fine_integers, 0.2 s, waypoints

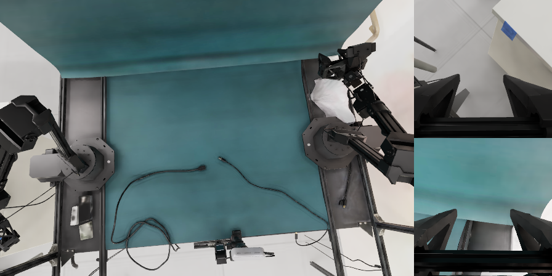R 304 -469 168, 90 12 -42, 14 -99 2, 66. L -226 697 139, -39 39 -83, 70 71 1, 53. Camera -154 16 1007, 22 -1 -98, -9 -100 -1
30350,-46869,16755,-25901,-2068,-16628,6640,-22641,69693,13872,-9759,-23933,-3085,5330

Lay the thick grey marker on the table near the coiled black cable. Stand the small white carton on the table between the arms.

30830,-48132,16408,-26240,-1767,-16366,6640,-22167,72753,13597,-10690,-23540,-3327,4414
